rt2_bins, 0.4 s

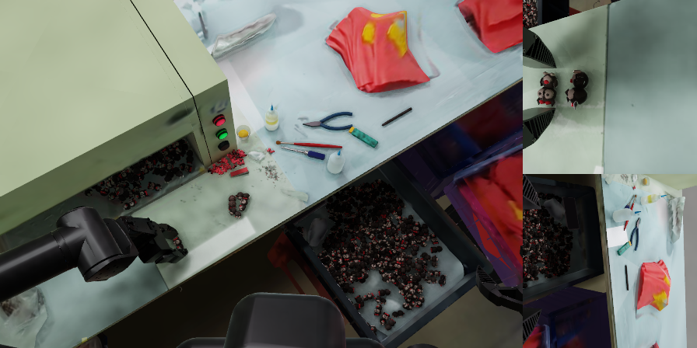R 261 -436 201, 76 31 -58, 39 -92 2, 94. L 329 241 19, 18 -36 -92, 85 52 -3, 44. Camera 51 16 1142, 38 2 -92, 1 -100 -2

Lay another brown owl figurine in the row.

0 128 128 128 128 128 128 0 127 128 142 128 129 128 137
